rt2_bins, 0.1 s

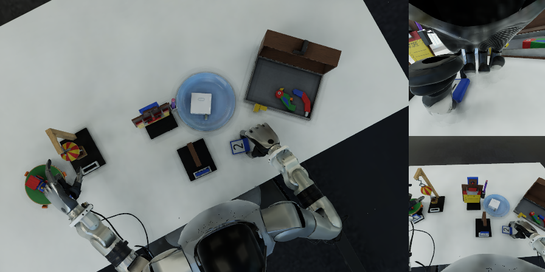R 192 -164 9, 2 51 -86, -100 5 0, 39, tips -9 -62 138, -7 -115 135, 5 -76 88, 19 -80 86, 30 -85 75. L 324 312 160, 81 -49 -31, 58 69 44, 66, tips -9 59 138, -10 140 133, 7 79 84, 22 81 85, 36 82 77. Camera 183 -22 1339, 6 -3 -100, -40 -92 0

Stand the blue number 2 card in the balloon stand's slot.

0 128 127 132 128 128 128 255 128 128 128 128 128 128 128 128 128 128 128 128 128 128 128 128 128 128 128 128 128 47 128 128 128 128 128 128 128 128 128 128 128 128 128 128 128
